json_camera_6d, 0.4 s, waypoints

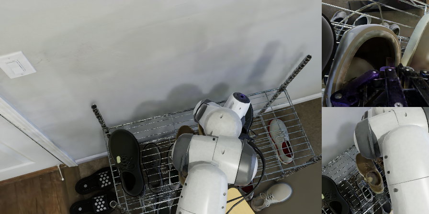R 223 196 1501, -22 67 71, -86 21 -47, 7. Camera 1256, 0 -36 -93
{"arm": {"position": [0.223, 0.196, 1.501], "rotation": [0.465, 0.707, -0.532, -0.858, 0.212, -0.468], "gripper": 0.007}}

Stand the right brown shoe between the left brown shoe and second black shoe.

{"arm": {"position": [0.221, 0.195, 1.505], "rotation": [0.460, 0.717, -0.524, -0.859, 0.208, -0.468], "gripper": 0.000}}
